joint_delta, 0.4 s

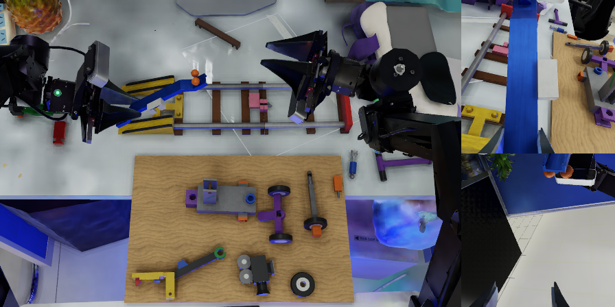R joints 8 113 55 76 -65 -153, 418 -84 206, 28 96 9, -94 25 22, 33. L joints -1 119 85 -54 69 76, 389 139 105, -1 -94 -34, -97 -7 22, 22. Camera -5 -2 855, 37 -2 -93, -4 -100 1

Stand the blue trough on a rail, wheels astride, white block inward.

R547573580507451515501 L511515515475568537478
